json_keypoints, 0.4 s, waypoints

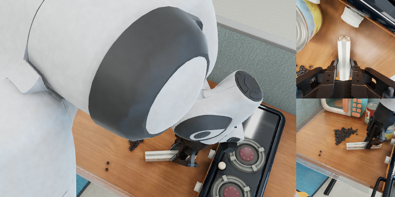R 349 -63 26, -18 30 -94, -85 -53 0, 21. Camera 10 -169 851, 46 26 -85, 49 -87 0
{"arm": {"points": [370.9, -98.4, 138.8, 366.8, -52.1, 26.3, 332.1, -73.7, 26.1]}}

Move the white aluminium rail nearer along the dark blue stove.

{"arm": {"points": [370.2, -98.2, 158.8, 357.4, -57.3, 46.2, 340.3, -67.9, 46.1]}}
